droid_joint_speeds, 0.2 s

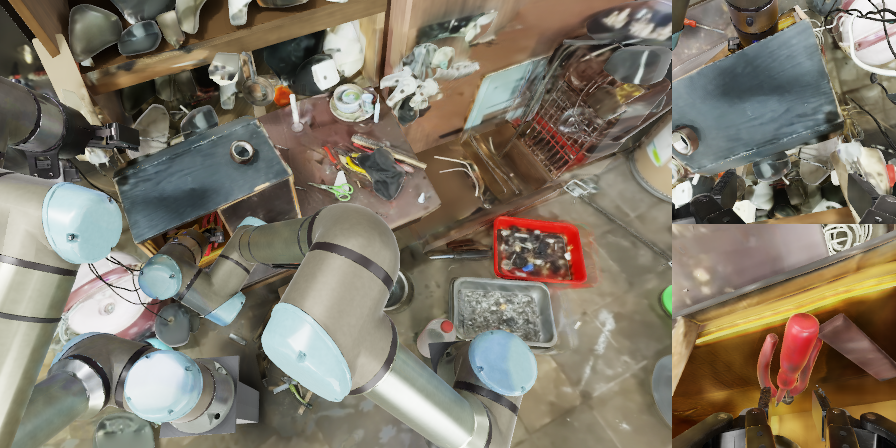R joints 150 -49 96 -166 -127 48, 393 315 60, 71 3 -70, -5 100 0, 36. L joints 72 -128 112 -103 -82 -16, 367 366 419, 49 0 -87, -1 100 -1, 88. Camera -103 -9 954, 48 -2 -88, -6 -100 -2

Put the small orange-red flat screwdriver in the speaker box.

[0.02, -0.05, 0.03, 0.03, -0.01, 0.02, 0.59, 0.00, 0.00, 0.00, 0.00, 0.00, 0.00, 0.00]
